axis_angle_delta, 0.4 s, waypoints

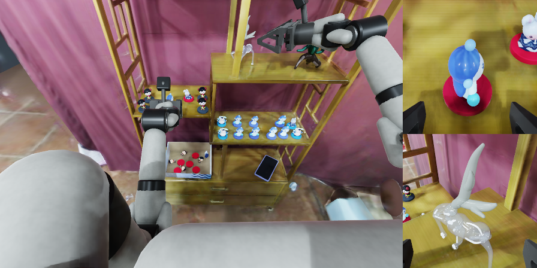R 690 -160 710, 56 79 -25, 81 -58 0, 83. L 639 170 479, 89 -2 -45, -2 -100 0, 62. Base. Camera 60 63 891, 72 -2 -70, -2 -100 1

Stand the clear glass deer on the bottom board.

right position: 0.3 0.3 0.2; rotation: 0.12 0.12 0.99 1.7; gripper: 8.3
left position: -1.7 -0.1 0.7; rotation: 0.73 0.67 0.10 0.3; gripper: 6.4
base: 0.0 0.0 0.0
